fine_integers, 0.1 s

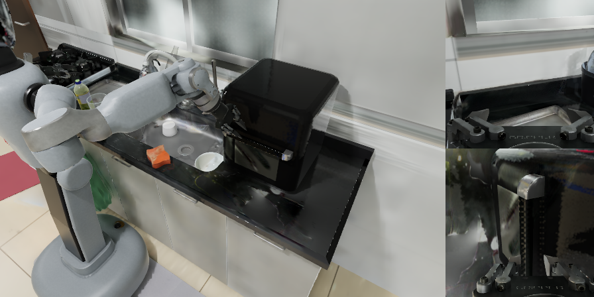R 324 -716 378, 47 -34 -81, 86 -2 51, 30. L 418 342 294, 93 -26 -27, -27 -96 -2, 102. Camera -348 -1084 989, 62 41 -67, 54 -84 -1
32374,-71649,37761,18841,16835,1766,3041,41762,34174,29431,23668,-3531,17971,10180

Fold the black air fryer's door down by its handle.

32780,-72055,37233,18830,16862,1671,2988,41762,34174,29431,23668,-3531,17971,10180
